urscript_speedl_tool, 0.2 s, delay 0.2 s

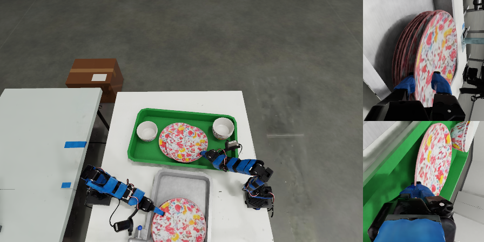R 88 867 365, -63 56 54, -43 -83 36, 2. L -98 857 108, 75 58 -33, 49 -81 -32, 29. Camera 934, -1 85 53, 100 1 0

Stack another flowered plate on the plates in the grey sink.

speedl(in_tool([-0.001, 0.045, -0.063, -0.19, 0.00, 0.00]), a=5) # right
rq_move(255) # right
speedl(in_tool([0.001, -0.001, -0.008, 0.49, -0.06, 0.08]), a=5) # left
rq_move(188) # left
